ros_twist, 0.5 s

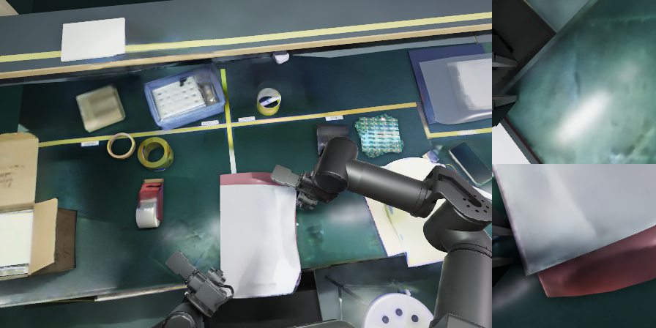R 363 -167 19, 0 1 -100, 84 -54 0, 23. L 145 154 16, 1 2 -100, 71 -71 0, 30. Camera 217 43 960, 29 -4 -95, -12 -99 0

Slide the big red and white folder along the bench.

right_twist: {linear: {x: 0.015, y: 0.006, z: 0.026}, angular: {x: -0.01, y: 0.01, z: 0.07}}
right_gripper: {position: 0.026}
left_twist: {linear: {x: -0.010, y: 0.000, z: 0.030}, angular: {x: -0.01, y: 0.02, z: 0.08}}
left_gripper: {position: 0.032}
